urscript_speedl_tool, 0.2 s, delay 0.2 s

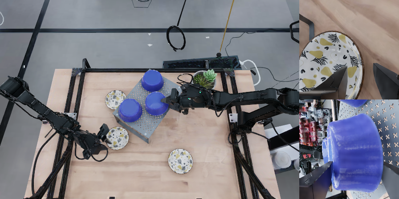R 62 847 371, -88 45 16, 45 89 -6, 55. L -221 971 199, 65 75 -13, -60 40 -69, 30. Camera 1033, -1 91 42, 100 1 0

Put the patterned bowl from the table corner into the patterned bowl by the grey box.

speedl(in_tool([-0.003, -0.005, -0.003, 0.03, -0.02, 0.00]), a=5) # right
rq_move(211) # right
speedl(in_tool([-0.002, 0.005, -0.001, 0.00, 0.00, 0.00]), a=5) # left
rq_move(159) # left
